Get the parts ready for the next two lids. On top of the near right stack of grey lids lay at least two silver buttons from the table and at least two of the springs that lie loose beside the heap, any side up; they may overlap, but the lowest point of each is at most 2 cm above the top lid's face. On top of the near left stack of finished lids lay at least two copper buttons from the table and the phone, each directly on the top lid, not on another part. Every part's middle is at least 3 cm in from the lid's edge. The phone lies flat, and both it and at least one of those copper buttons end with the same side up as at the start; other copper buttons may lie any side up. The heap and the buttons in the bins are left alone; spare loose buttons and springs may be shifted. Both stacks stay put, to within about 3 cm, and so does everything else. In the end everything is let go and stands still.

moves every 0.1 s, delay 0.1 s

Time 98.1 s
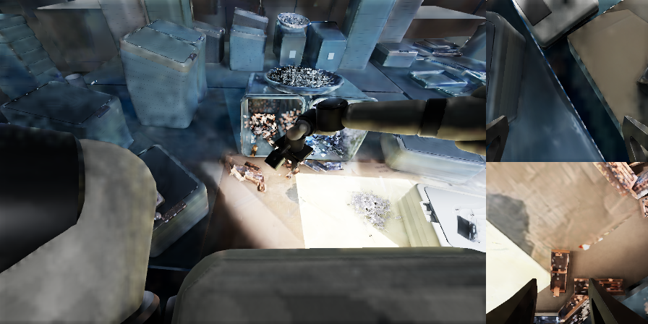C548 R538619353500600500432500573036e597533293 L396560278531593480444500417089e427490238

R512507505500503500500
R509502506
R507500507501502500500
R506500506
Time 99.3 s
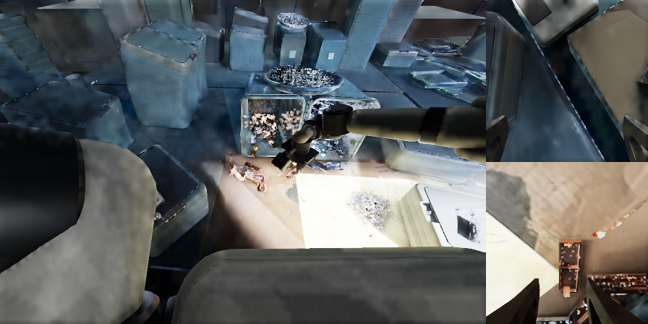C548 R543624354500600499434501575036e598535292 L396560278531593480444500417089e427490238

R502497504
R502497503
R502498501
hold
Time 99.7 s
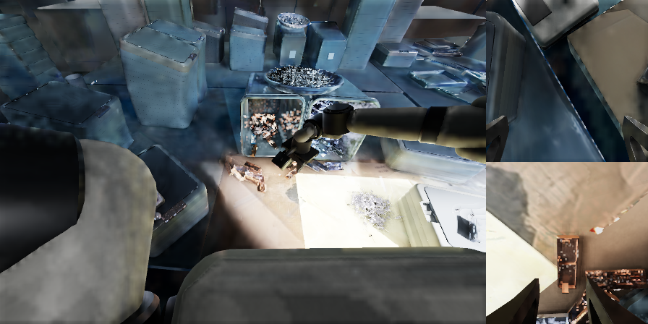C548 R544623355500600500435500576036e598535292 L396560278531593480444500417089e427490238

hold
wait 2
R497505501
R495510501
R495515500499499501500
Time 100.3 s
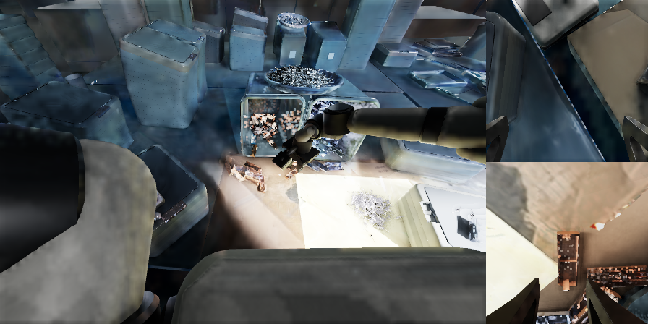C548 R544624355500600500435500576036e598536293 L396560278531593480444500417089e427490238

R495514500
R496510500
R496507500
R496507500
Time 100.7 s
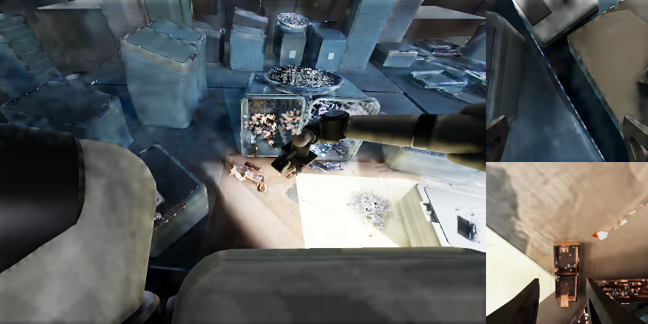C548 R543628356500600500436500577036e597539293 L396560278531593480444500417089e427490238

R497507499
R497507499
R498506499
R498506499
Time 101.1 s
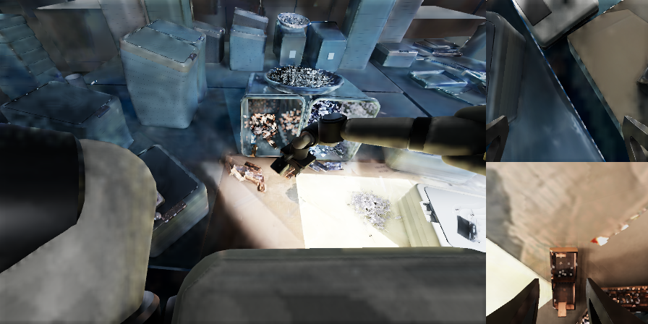C548 R543631356500600500436500577036e597540294 L396560278531593480444500417089e427490238

R498506499
R497505498
R497503498499499500495
R497501498499499500495
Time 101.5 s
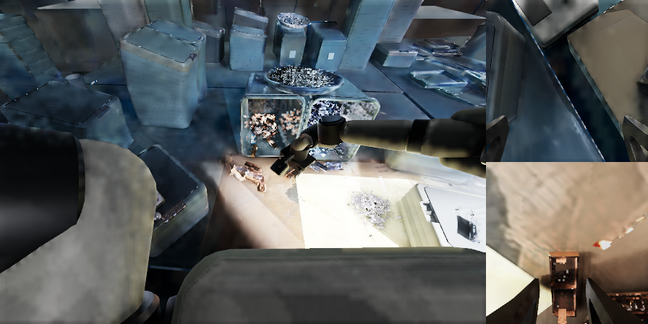C548 R543632356500600500436500577035e597541294 L396560278531593480444500417089e427490238

R498501499499499500492
R499501499499499500492
R499501498499499500492
R498500498500499500492
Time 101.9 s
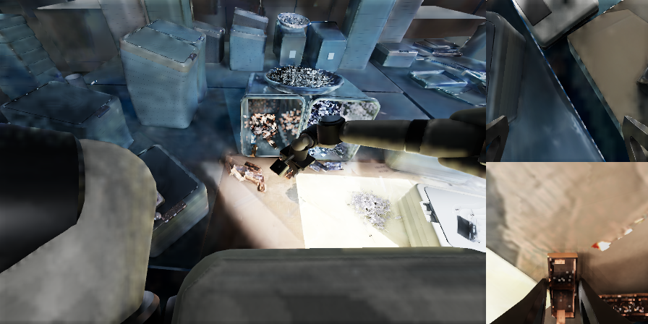C548 R543632356500600500435500576022e596541294 L396560278531593480444500417089e427490238

R498500499500500500492
R499499499500500500492
R499499499500500500493
R500500500500500500495
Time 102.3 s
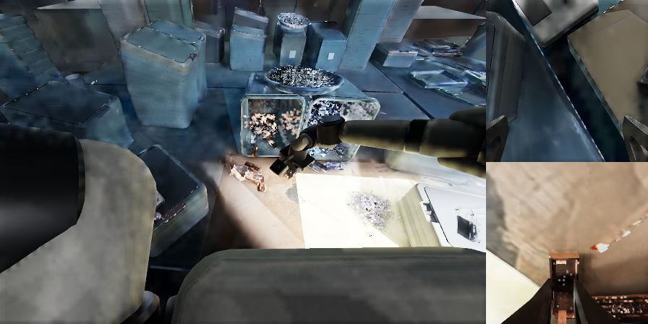C548 R543632356500600500435500576016e596541294 L396560278531593480444500417089e427490238

R501500500500500500495
R500499500500500500506
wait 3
R500485499
R499469499
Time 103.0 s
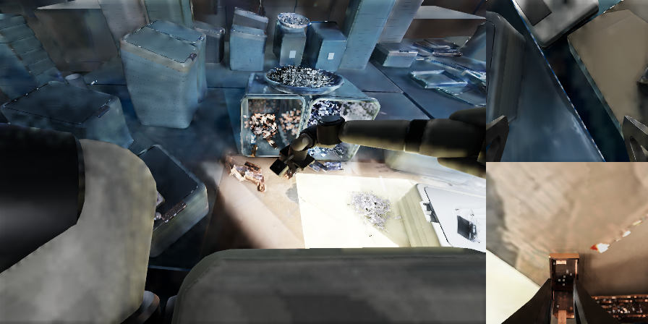C548 R542632356499600500435500576016e596540294 L396560278531593480444500417089e427490238

R483459496501497500500
R475460494502496499500
R467468489501494500500
R468476488501494499500
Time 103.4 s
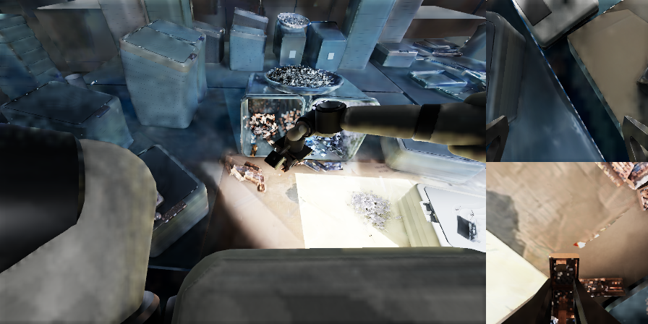C548 R534618353500600501431499572016e596534294 L396560278531593480444500417089e427490238

R470482489501495499500
R468481489501494500500e492499506
R468479489501493500500e492499506
R469480491501494500500
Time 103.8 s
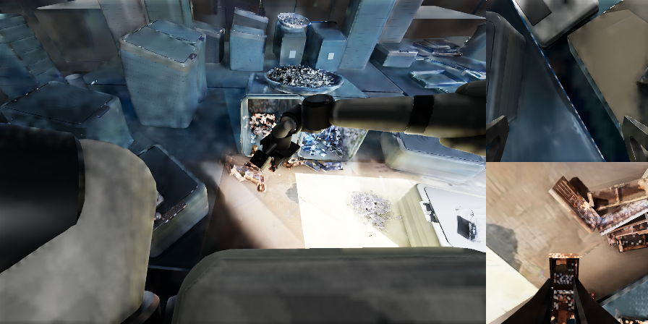C548 R522611347500600501425499566016e593532296 L396560278531593480444500417089e427490238

R469481490501494500500
R468478491502493500500
R468478490502493500500
R469479490501493500500
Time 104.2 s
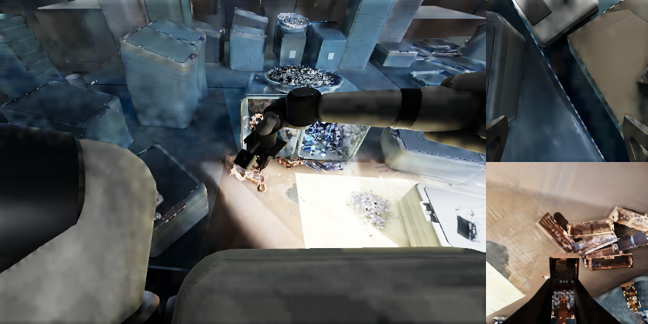C548 R511605343500600502420499559016e588531299 L396560278531593480444500417089e427490238

R468479490501493500500
R468478491502493500500
R467478490502493500500
R467478490502493500500e479485507
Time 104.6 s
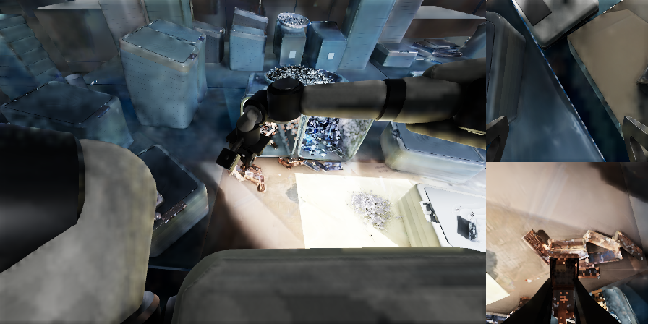C548 R499599339501600504414499552016e582529302 L396560278531593480444500417089e427490238

R468479490502493501500e478483506
R469481491502493500500
R468485491501494500500
R468487490501494500500
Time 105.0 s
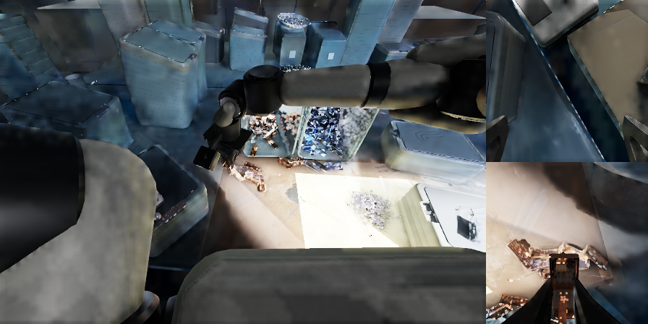C548 R487592334500600506410497543016e573525304 L396560278531593480444500417089e427490238

R466488489501494500500
R466490490501494500500e470487504
R466491490501494500500e470486502
R465494490502494500500
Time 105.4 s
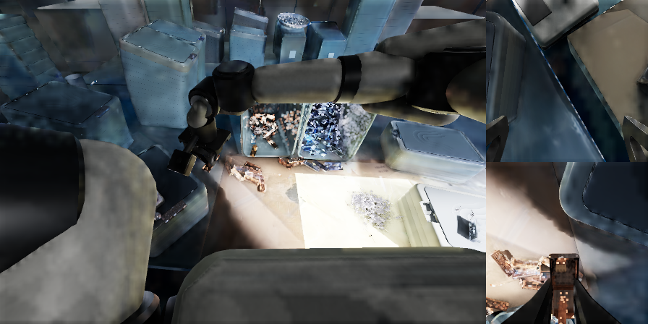C548 R476589330500600506407498536016e564524306 L396560278531593480444500417089e427490238

R463498487501494501500
R465500487501494500500
R470506488501495500500e471497499
R475510491501496500500e474497498
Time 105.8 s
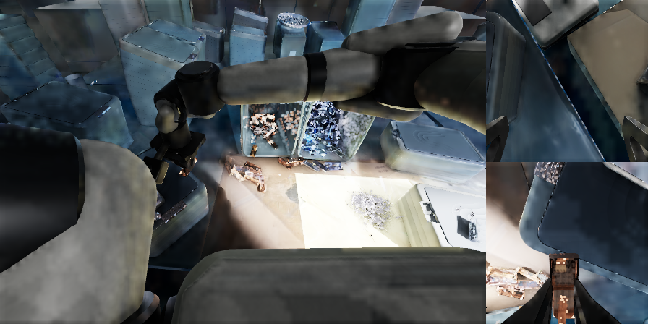C548 R461589325499600507404497529016e552523307 L396560278531593480444500417089e427490238

R479510493501496500500
R481506494501497501500
R486506495
R490507497
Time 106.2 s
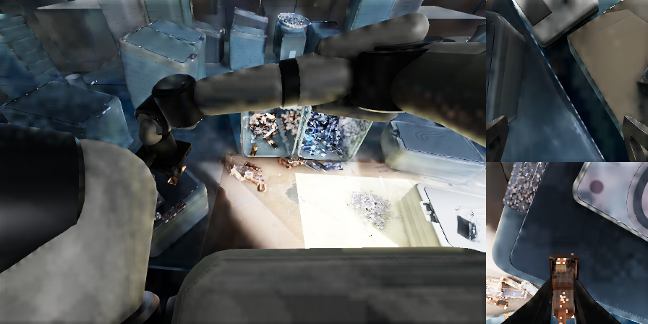C548 R455593321499600508403497525016e545523306 L396560278531593480444500417089e427490238

R493508500
R495507500
R495505501e494497498
R496504501e494496498
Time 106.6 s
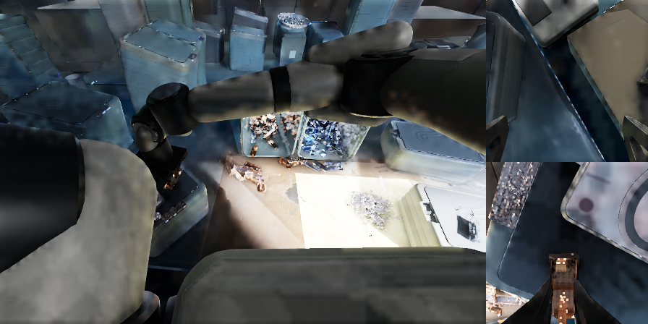C548 R453596321498600508403496524016e542524306 L396560278531593480444500417089e427490238

R497504501
R496502500
R496503500
R497503501
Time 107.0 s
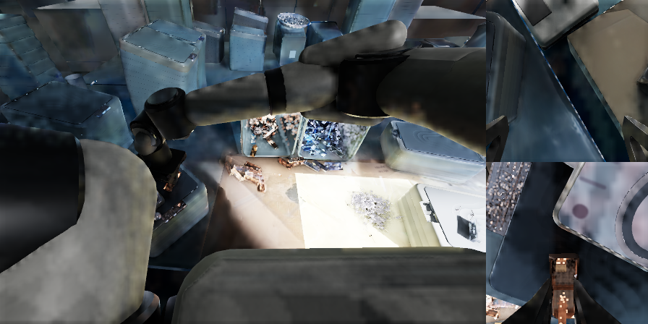C548 R452597321499600509403497524016e541524306 L396560278531593480444500417089e427490238

R498502501500500500519
R499500502500500500519
R499499502500501501513
hold
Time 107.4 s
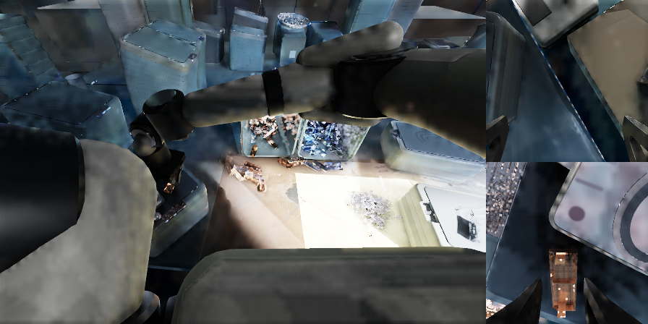C548 R452598321499600509403497524033e540524305 L396560278531593480444500417089e427490238

hold
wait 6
R501485500
R502471500
R515471504500498499500
